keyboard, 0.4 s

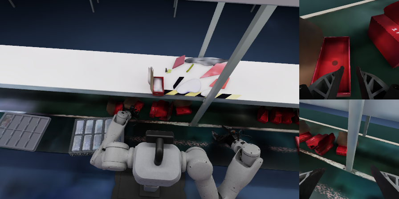R 470 966 400, -26 56 79, 94 -3 33, 82. L -81 1249 689, 42 64 64, 84 1 -55, 26. Camera 1321, 2 84 54, 100 -2 0

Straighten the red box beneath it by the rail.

L> d19 f27 w26
